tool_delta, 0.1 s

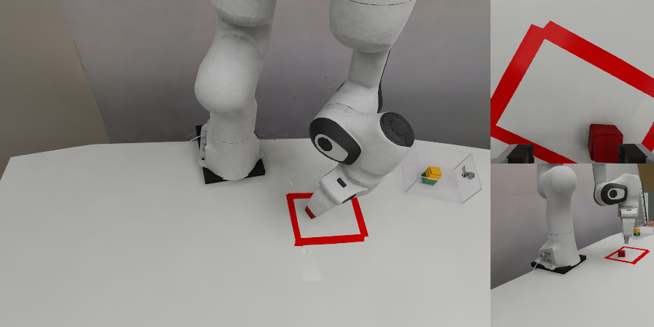R 265 658 368, -7 100 5, -83 -3 -55, 56. Camera 728, 5 81 58, 100 -6 0

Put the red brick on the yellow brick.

R497506501500500502499
